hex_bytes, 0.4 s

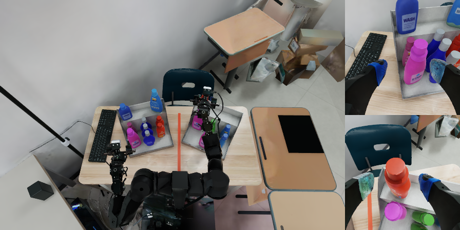R 183 991 706, 19 50 85, 98 -1 -21, 60. L -304 1042 446, -10 35 93, 99 1 10, 60. Camera 1345, -1 86 51, 100 2 0

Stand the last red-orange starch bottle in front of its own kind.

7FC8038F67E27ED818C76800800800800800800581
